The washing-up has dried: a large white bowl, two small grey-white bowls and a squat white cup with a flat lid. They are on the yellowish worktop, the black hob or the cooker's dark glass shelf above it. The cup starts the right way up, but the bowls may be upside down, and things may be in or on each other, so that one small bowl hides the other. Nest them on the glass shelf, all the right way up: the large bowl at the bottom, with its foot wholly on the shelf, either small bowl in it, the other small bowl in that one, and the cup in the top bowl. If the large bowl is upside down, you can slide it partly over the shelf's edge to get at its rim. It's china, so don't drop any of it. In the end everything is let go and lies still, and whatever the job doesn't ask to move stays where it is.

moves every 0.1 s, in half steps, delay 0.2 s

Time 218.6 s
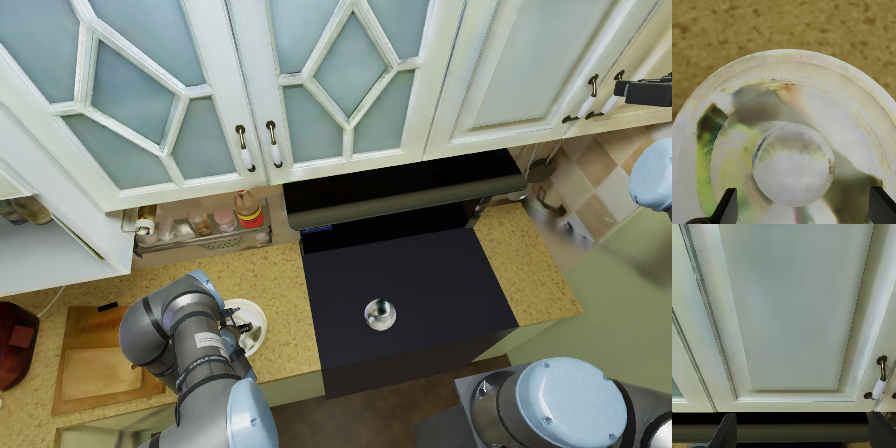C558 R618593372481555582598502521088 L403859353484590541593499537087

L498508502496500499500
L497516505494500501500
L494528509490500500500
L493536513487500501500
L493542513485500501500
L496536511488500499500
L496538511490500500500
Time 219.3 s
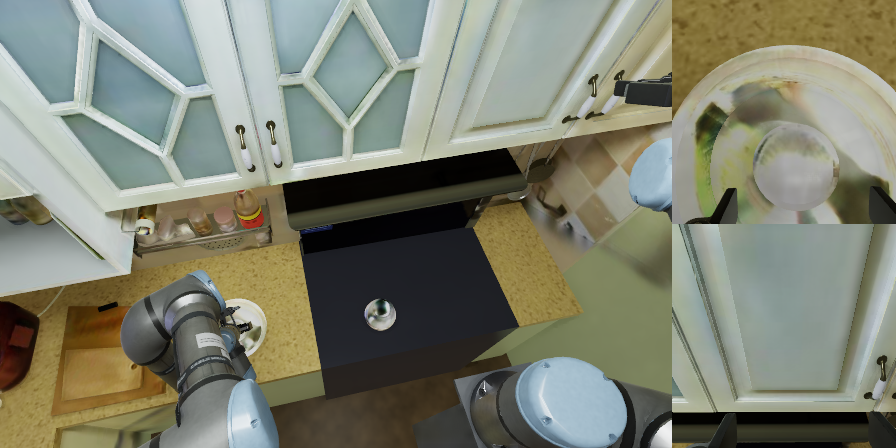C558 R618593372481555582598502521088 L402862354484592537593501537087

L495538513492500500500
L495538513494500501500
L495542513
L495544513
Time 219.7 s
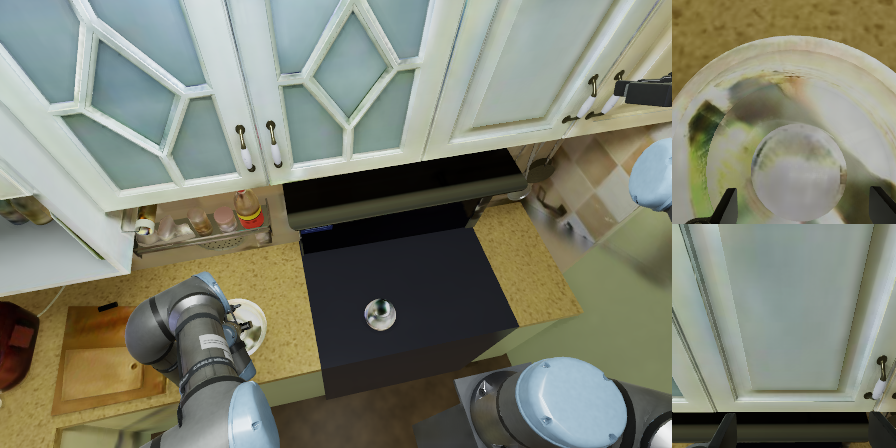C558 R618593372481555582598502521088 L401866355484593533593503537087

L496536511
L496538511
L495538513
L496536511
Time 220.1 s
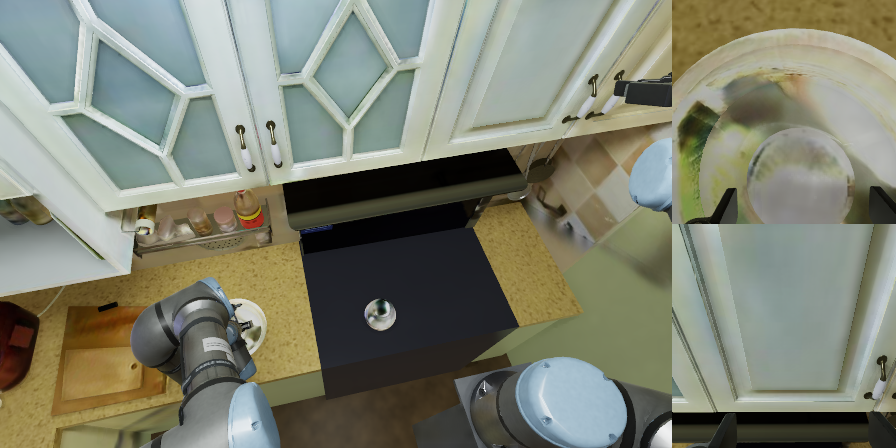C558 R618593372481555582598502521088 L400871357484593532593503537087

L496534511
L496526507
L499520506
L499512504
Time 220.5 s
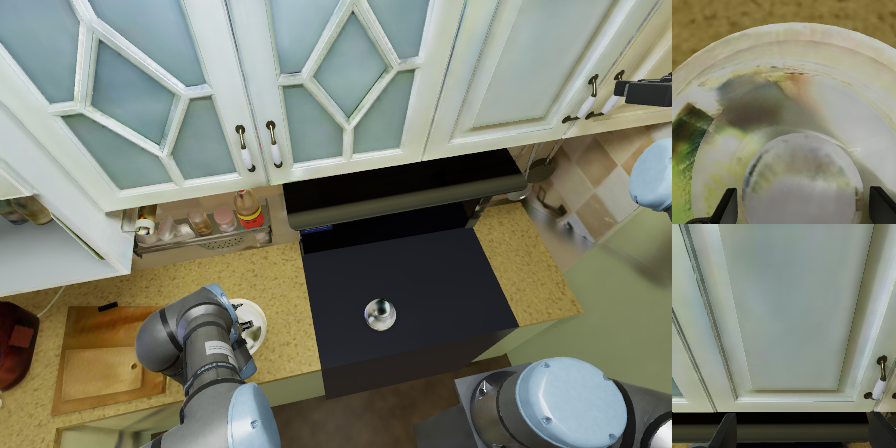C558 R618593372481555582598502521088 L400875358484593532593503537087

L500508502
L500504502
hold
hold
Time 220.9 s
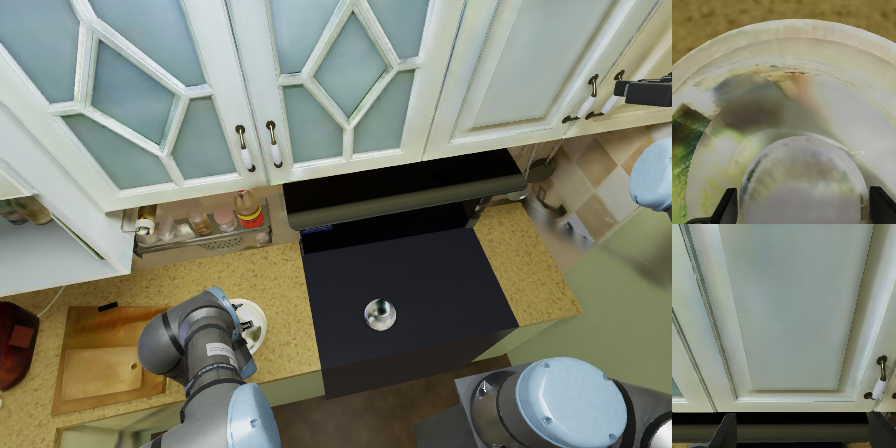C558 R618593372481555582598502521088 L399877359484593532593503537087

hold
L502502498500500500460
L502502498500500500460
L502500498500500500460
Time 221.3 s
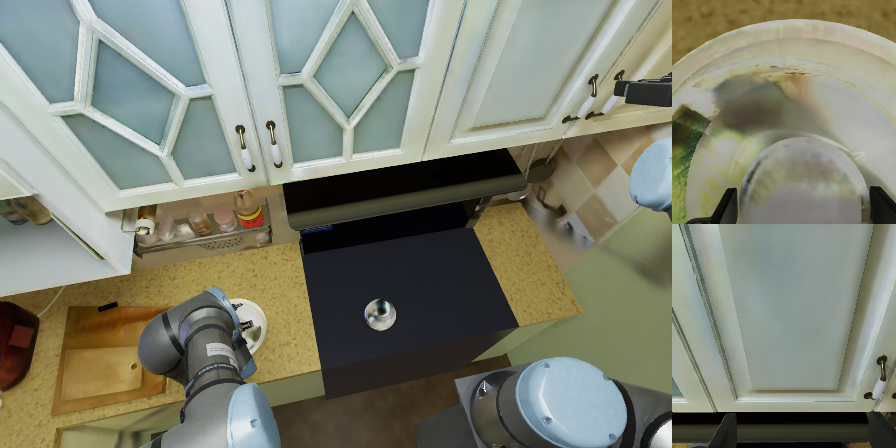C558 R618593372481555582598502521088 L399877359484593532593503537087

hold
L500500500500500500460
L500500500500500500460
L500500500500500500460
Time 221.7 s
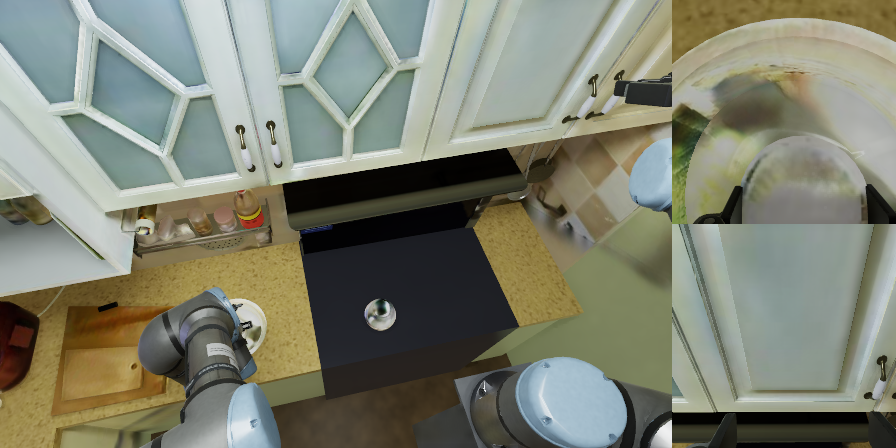C558 R618593372481555582598502521088 L400877359484593532593503537079

L500500500500500500460
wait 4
L500490500500496500490
L500480500500490500490
L500468500500488500490
L497456503500488502490
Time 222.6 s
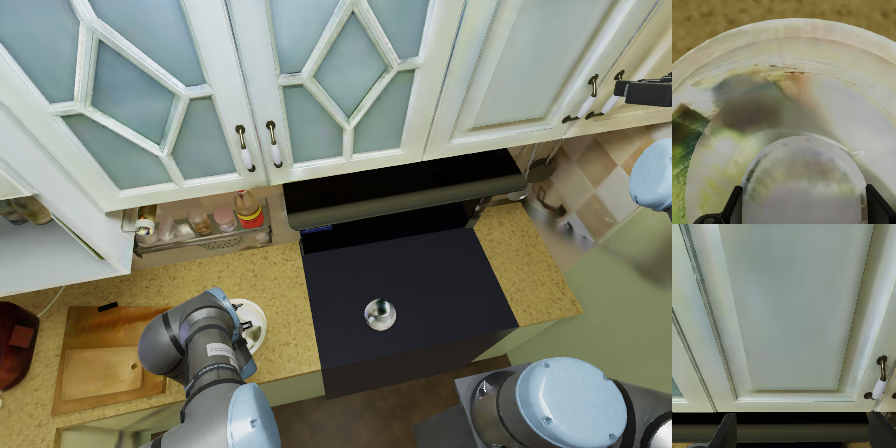C558 R618593372481555582598502521088 L400877358484593532592503538079

L497450503500488502490
L497452503500488502490
L497450503502492502490
L497450503
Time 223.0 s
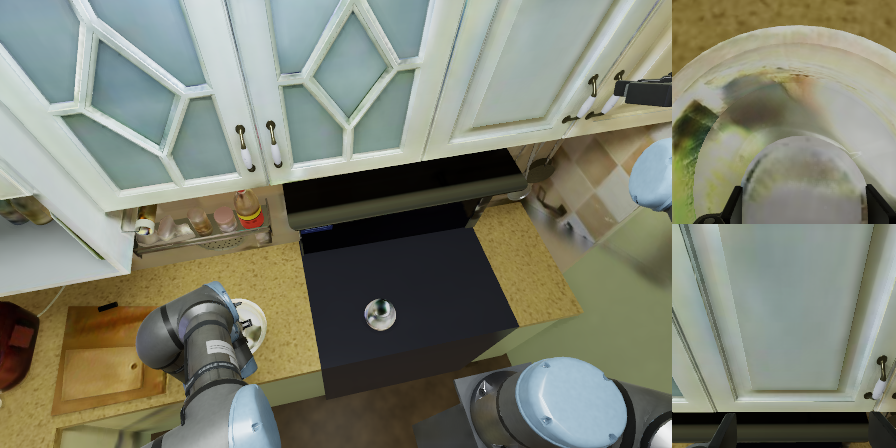C558 R618593372481555582598502521088 L400872358482594530590504543079

L499448504
L499452504
L499450504
L497450503
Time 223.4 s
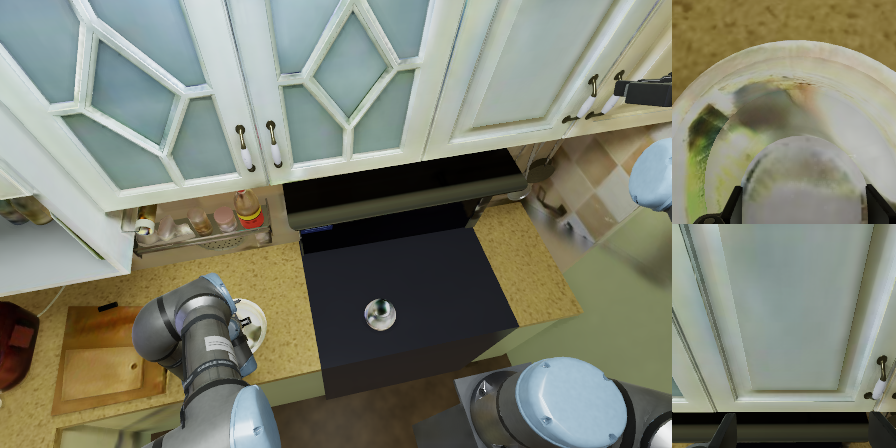C558 R618593372481555582598502521088 L400867358481593530589504545079

L497448503
L497454503
L497456503
L497458503
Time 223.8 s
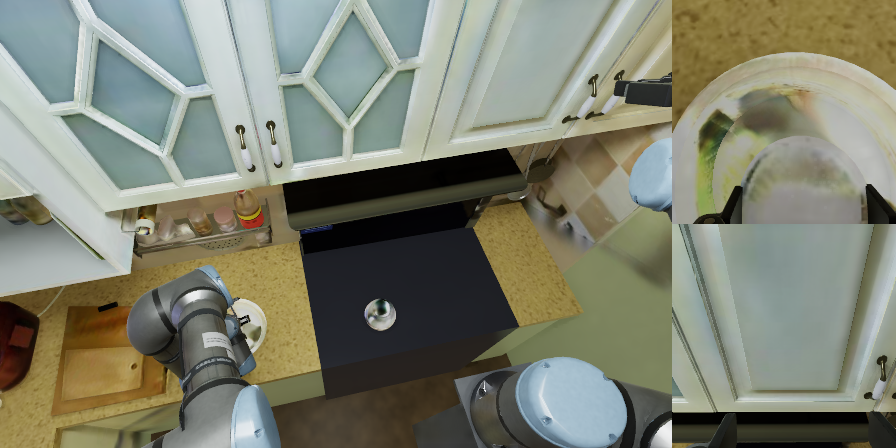C558 R618593372481555582598502521088 L400861358481593530589504545079

L497468505
L497476505
L497484505
L497490503
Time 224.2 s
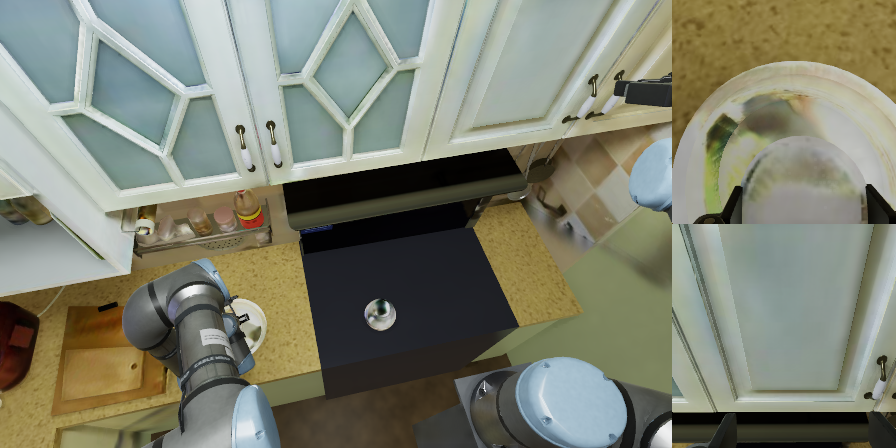C558 R618593372481555582598502521088 L400857358481593530589504545079

L497494503
L497494503
L497496503
L497496503
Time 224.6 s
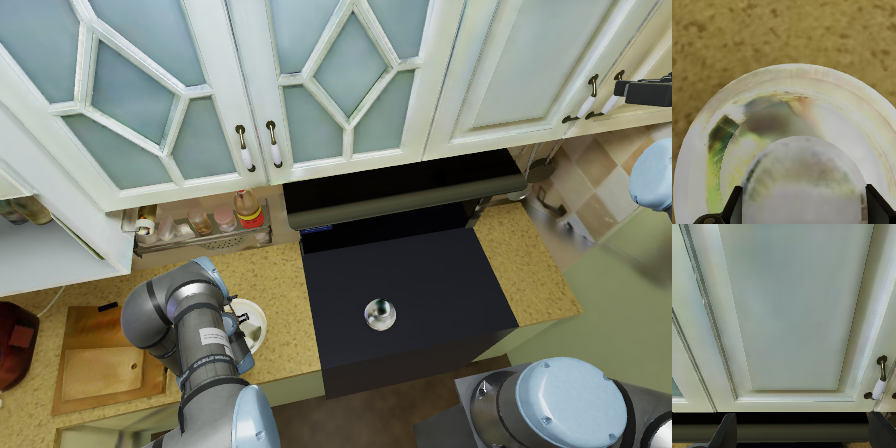C558 R618593372481555582598502521088 L400856358480593530589504545079

L497496503
L497496503
L497496503
L497496503
L497496503
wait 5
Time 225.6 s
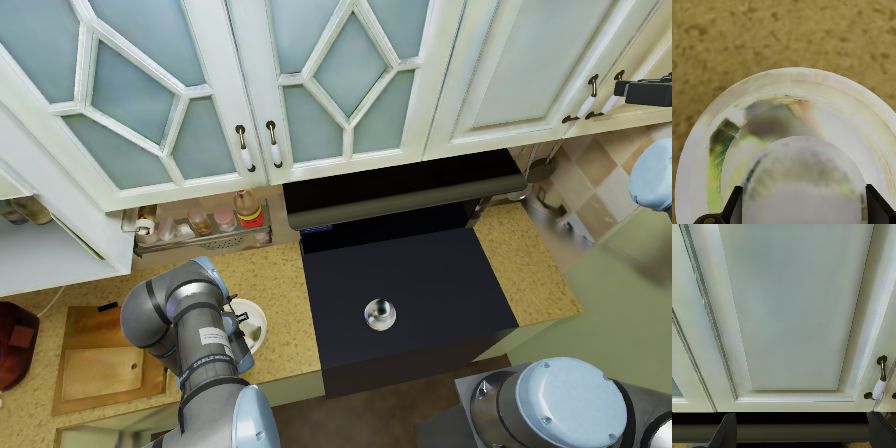C558 R618593372481555582598502521088 L399856359480593531589504545079

L525502507500504498490
L590502527500516498490
L678500548501530496490
L768500559501546494490
L733498550501540496490
L768498537501546494490
L768498520501544494490
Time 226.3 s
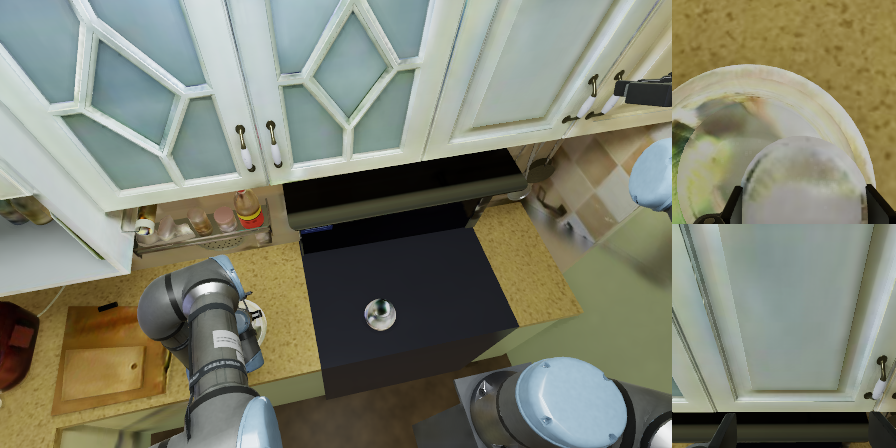C558 R618593372481555582598502521088 L421856365486593533594502533079

L711498510501534496490
L676498501501528496490
L613500497500518498490
L568500498500512498490
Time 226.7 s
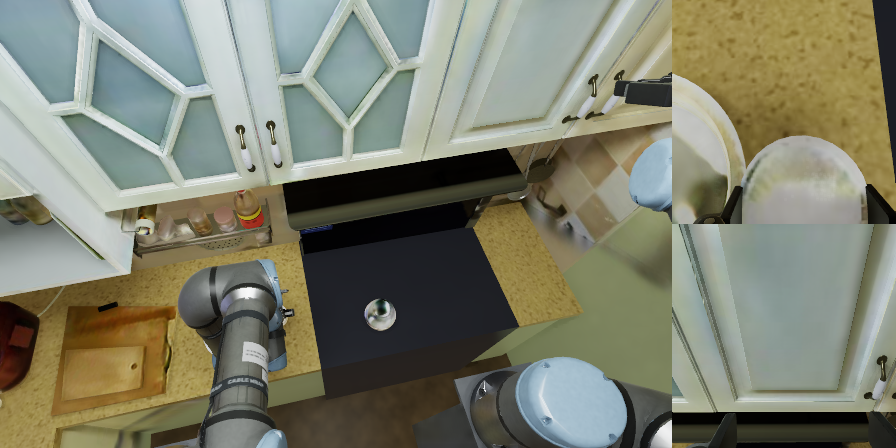C558 R618593372481555582598502521088 L449856367494593535599500517079

L537500498500506500490
L518500500
L510500500
L506500501
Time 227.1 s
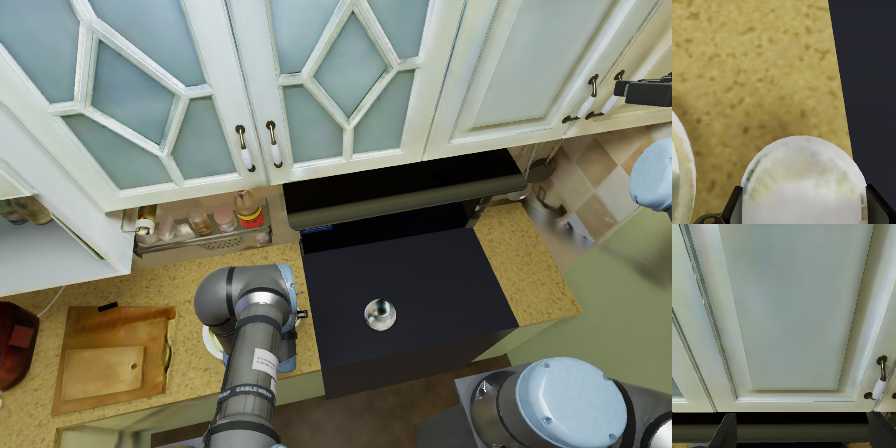C558 R618593372481555582598502521088 L457855367496593536599500512079

hold
hold
hold
hold
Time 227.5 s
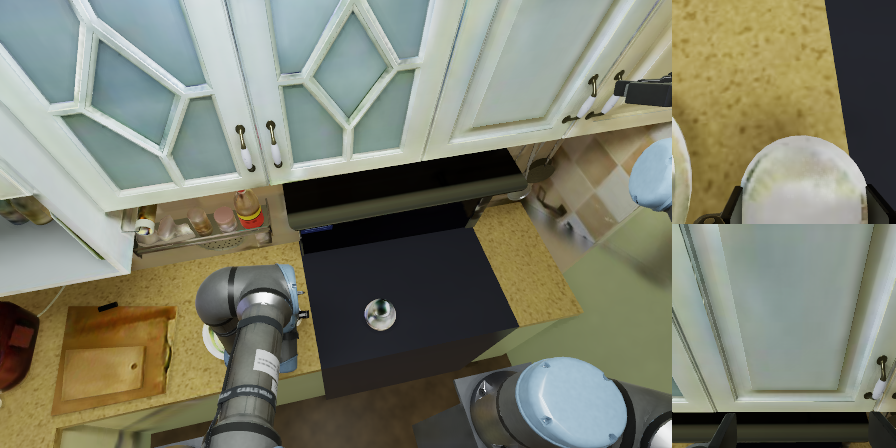C558 R618593372481555582598502521088 L457855367496593536599500512079

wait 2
L498512500
L498524500
L498530498
L499542494
L499546494
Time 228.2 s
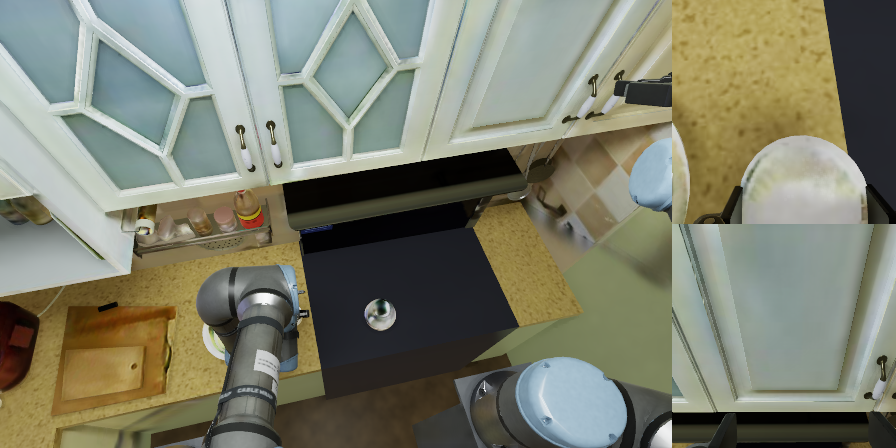C558 R618593372481555582598502521088 L458857368495593536599500512079

L499548494
L499552494
L499550494
L499550496
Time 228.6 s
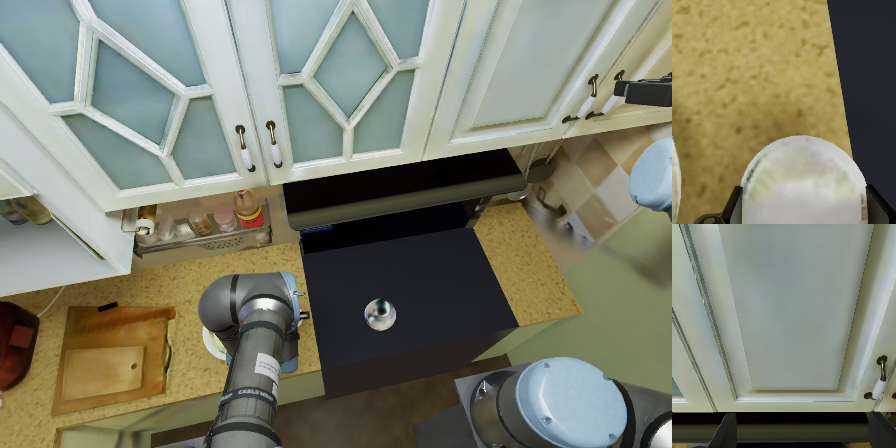C558 R618593372481555582598502521088 L458862367495593536599500512079

L499550496
L499552496
L499552494
L499546494
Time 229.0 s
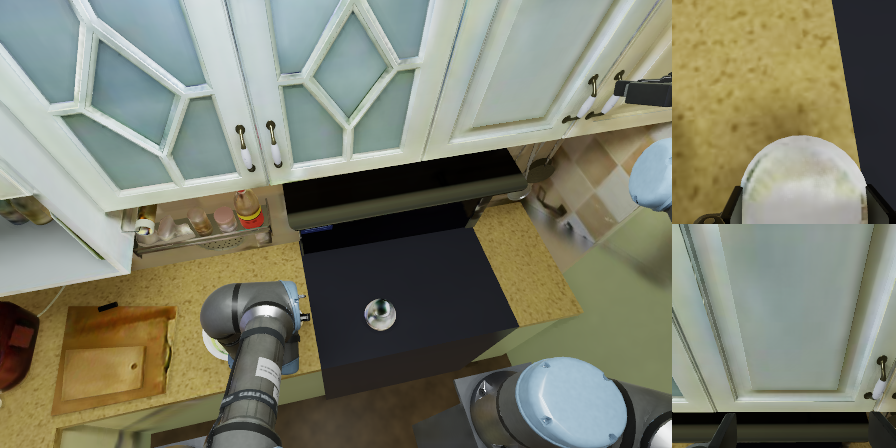C558 R618593372481555582598502521088 L458867368495593536599500512079

L499546494
L499546494
L499548494
L499542494
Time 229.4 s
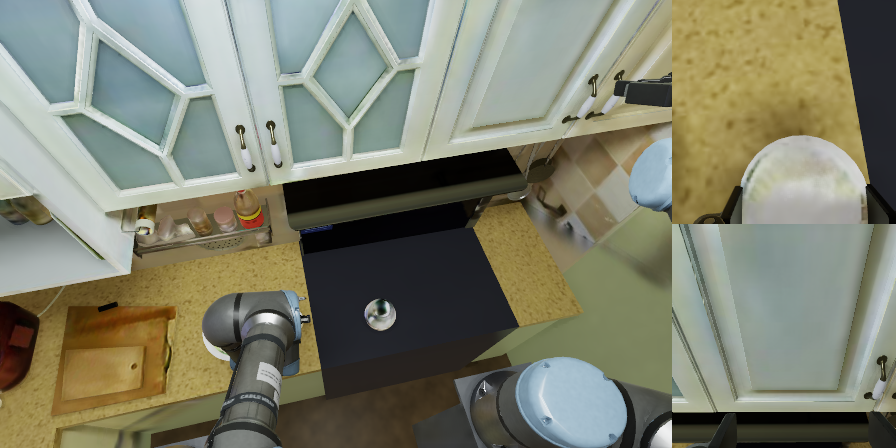C558 R618593372481555582598502521088 L458873368495593536599500512079

L499538494
L499532494
L499528494
L499522494
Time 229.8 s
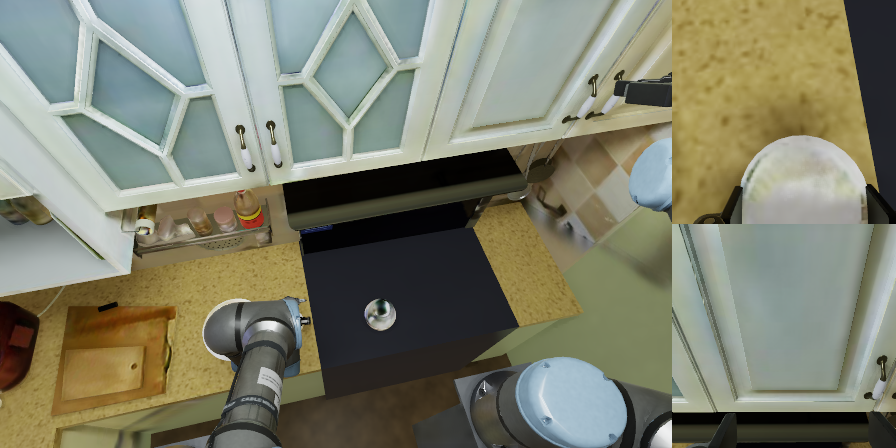C558 R618593372481555582598502521088 L458877368495593536599500512079

L499516494
L499512496
L499508496
L499506496
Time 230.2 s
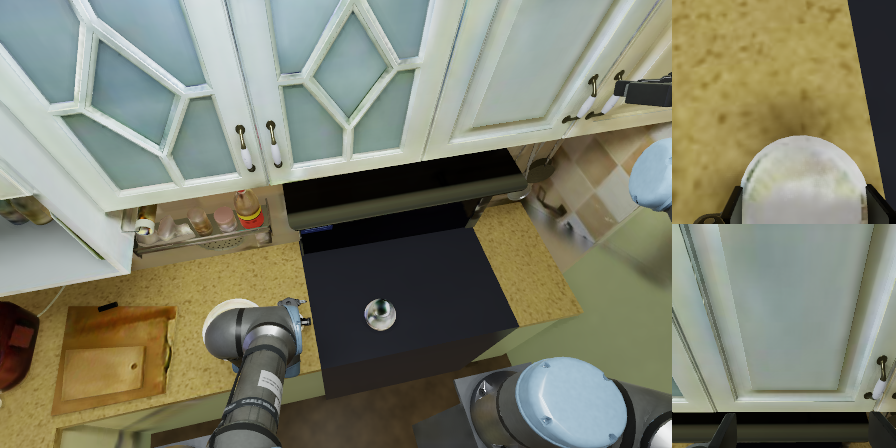C558 R618593372481555582598502521088 L458879367495593536599500512079

L499504494498500500514
L499504494498500500509
L499504494498500500509
L499504494500500500509
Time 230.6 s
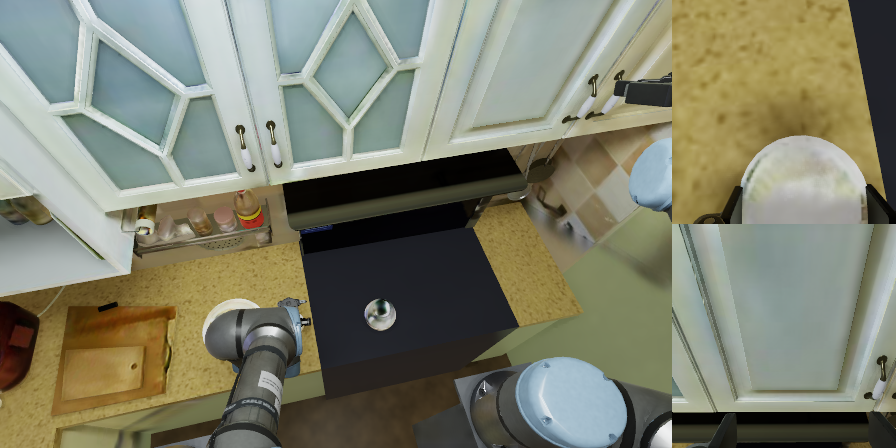C558 R618593372481555582598502521088 L458880368495593536599500512079

L499502496500500500509
L499502496
L499502496
L499502496
